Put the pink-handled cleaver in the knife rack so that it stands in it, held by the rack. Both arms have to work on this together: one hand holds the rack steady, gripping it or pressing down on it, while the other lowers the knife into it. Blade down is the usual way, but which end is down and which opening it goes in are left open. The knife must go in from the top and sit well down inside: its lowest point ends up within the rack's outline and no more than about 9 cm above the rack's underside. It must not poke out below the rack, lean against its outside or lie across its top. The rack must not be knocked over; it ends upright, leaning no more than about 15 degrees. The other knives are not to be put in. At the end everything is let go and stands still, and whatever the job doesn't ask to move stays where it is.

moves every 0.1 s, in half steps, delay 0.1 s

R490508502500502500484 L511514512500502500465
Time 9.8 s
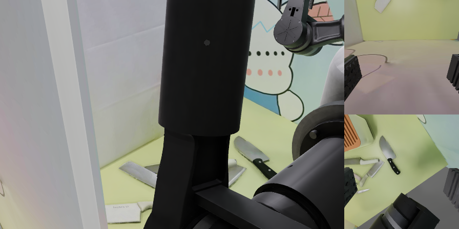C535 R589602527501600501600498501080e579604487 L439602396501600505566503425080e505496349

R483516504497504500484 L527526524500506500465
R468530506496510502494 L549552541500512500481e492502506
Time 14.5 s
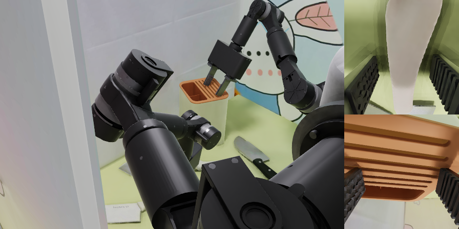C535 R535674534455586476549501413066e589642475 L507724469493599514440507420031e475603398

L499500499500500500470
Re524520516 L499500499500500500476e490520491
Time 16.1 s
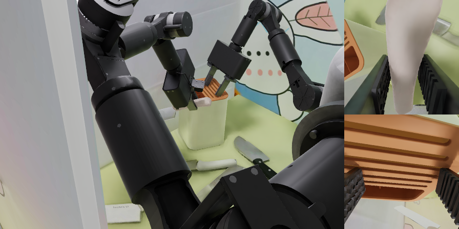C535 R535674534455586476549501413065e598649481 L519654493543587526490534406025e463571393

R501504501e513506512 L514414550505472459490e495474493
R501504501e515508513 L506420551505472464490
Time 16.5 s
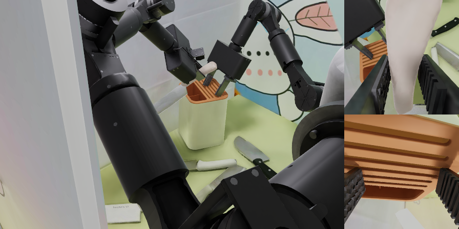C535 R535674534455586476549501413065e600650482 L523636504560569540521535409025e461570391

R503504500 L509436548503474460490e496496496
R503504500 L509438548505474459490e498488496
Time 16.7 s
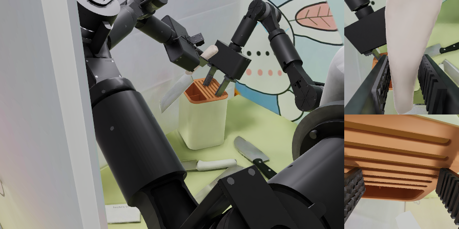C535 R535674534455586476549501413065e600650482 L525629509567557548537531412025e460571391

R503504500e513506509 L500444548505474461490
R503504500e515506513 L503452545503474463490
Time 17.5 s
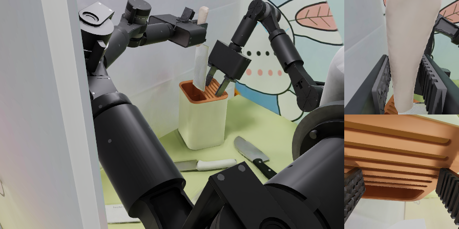C535 R535674534455586476549501413065e602651483 L522616529564517575576504435025e458584391

R503504500e509504508 L486520504501496493490e500516500
R503504500e509504508 L496506499e501498501
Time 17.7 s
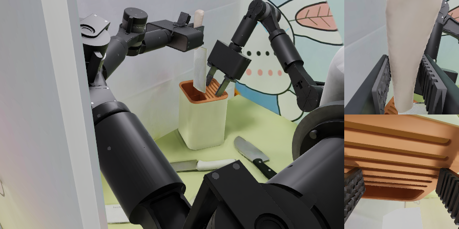C535 R535674534455586476549501413065e602651484 L520619529562514577578500437025e458587391

R504504501
R501504501 L503498497
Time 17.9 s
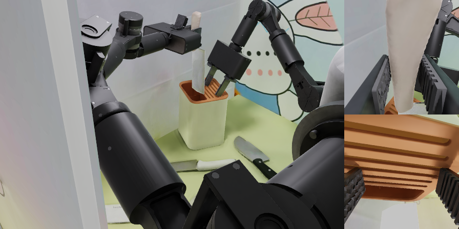C535 R535674534455586476549501413065e603651484 L519619529562514577578501438025e458587391

R500504500
hold
R503504500
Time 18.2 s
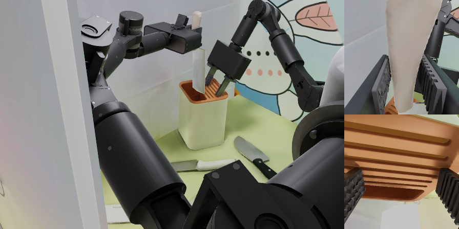C535 R535674534455586476549501413065e603651484 L520619529562514577578501437025e458587391

R503504500
R503504500
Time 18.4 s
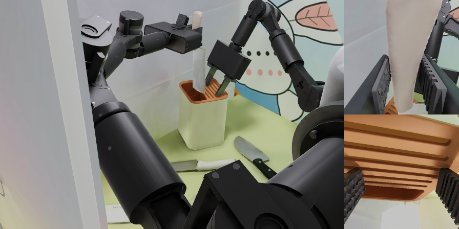C535 R535674534455586476549501413065e603651484 L520619529562514577578501437025e458587391

R503504500
R503504500
R501504501
R501504501
L494510500
R503504500 L492520501
R501504499 L496530502
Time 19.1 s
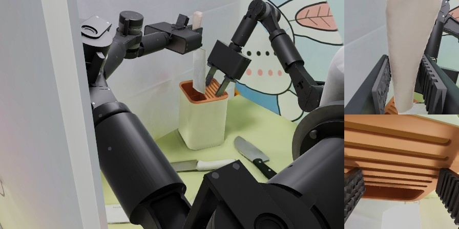C535 R535674534455586476549501413065e603651484 L519620529563514577577501437025e458588391

L501534501499502501490e513504509
L501538501e519500512
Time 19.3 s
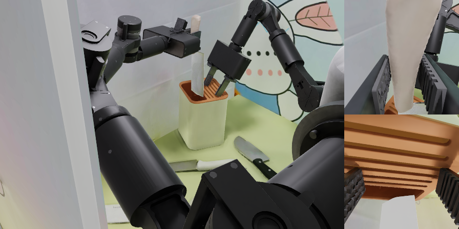C535 R535674534455586476549501413065e603651484 L519624529563514576577501436025e459590391

R503504500 L503544503
R503504500 L504558501
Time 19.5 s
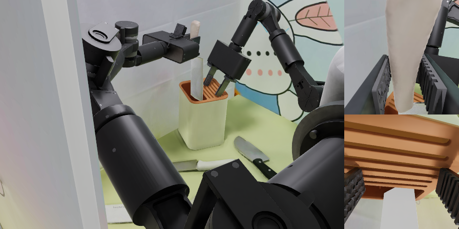C535 R535674534455586476549501413065e603651484 L518627530563515576577502436025e461591392

R503504500 L503574500499498501490
L501584499499492501490e513538503
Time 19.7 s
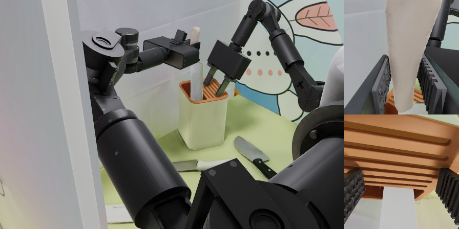C535 R535674534455586476549501413065e603651484 L519635530562515577577502437025e462595393

L503588497497490500490e511540502
L503590497497490500490
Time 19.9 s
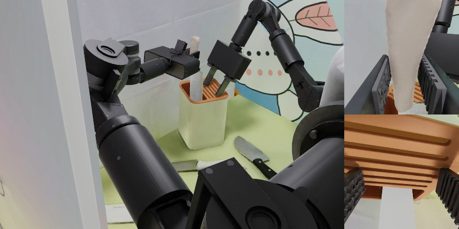C535 R535674534455586476549501413065e603651484 L518644530559516579580502440025e463600393

L504590496500488500490
R500504500 L504586496499490499490
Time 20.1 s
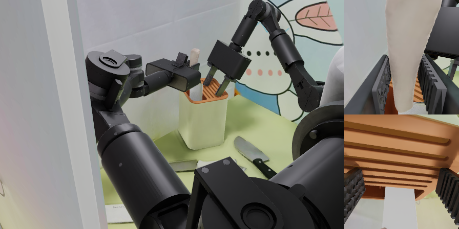C535 R535674534455586476549501413065e603651484 L519653530555516582582503443025e464606392

L504584496499492499490e521550500
R503504500 L503566497e523532504
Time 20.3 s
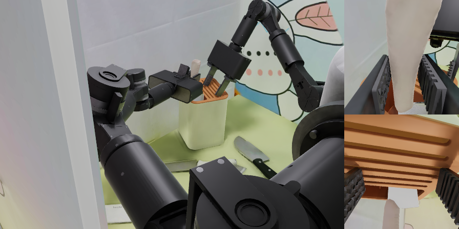C535 R535674534455586476549501413065e603651484 L519661529552515584584503447025e466612392

R503504500 L503548497
R503504500 L501530499
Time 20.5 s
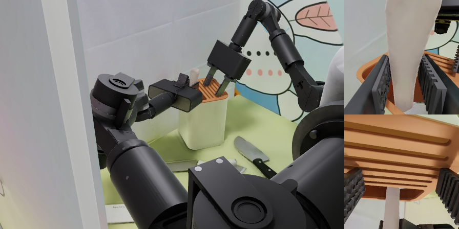C535 R535674534455586476549501413065e603651484 L519666529552516584585503447025e468615392

R503504500 L500520500
R503504500 L501512501
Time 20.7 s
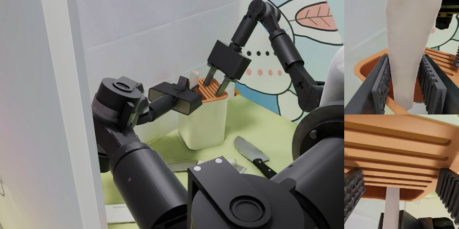C535 R535674534455586476549501413065e603651484 L519668529552516584585502447025e469616392

L500504500
hold
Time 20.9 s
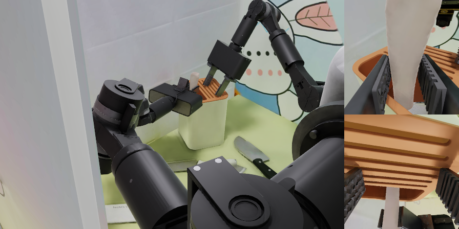C535 R535674534455586476549501413065e603651484 L519668529552516584585503447025e469617392

R501504499
hold
R501504501
R501504501
hold
R503504500
R503504500
R503504500
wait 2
L500500500499498501540
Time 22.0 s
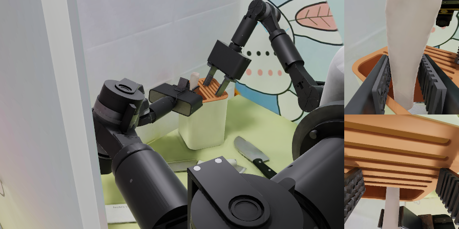C535 R535674534455586476549501413065e603651484 L519669529552516584585502447025e469617392

L501500501499498501540
R503504500 L503500500500500500536
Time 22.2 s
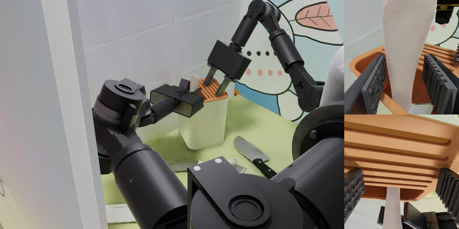C535 R535674534455586476549501413065e603651484 L521670529552517584585502447054e469617392

L499500501500500500516
R501504499
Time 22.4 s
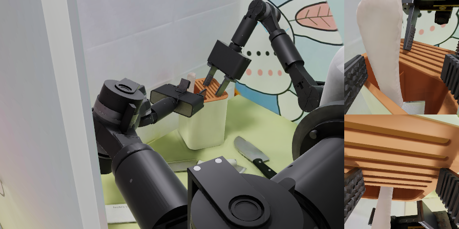C535 R535674534455586476549501413065e603651484 L520669529552517584585503447069e469617392

hold
R501504501
